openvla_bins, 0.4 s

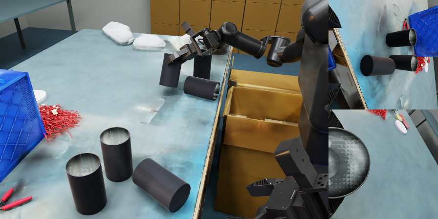R 19 -215 1352, -79 45 41, 42 -8 90, 90. L 148 205 590, -64 24 73, 60 -42 68, 94. Camera 663, -1 -85 -53

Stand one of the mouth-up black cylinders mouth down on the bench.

128 128 128 129 128 128 203 128 128 128 128 128 128 255
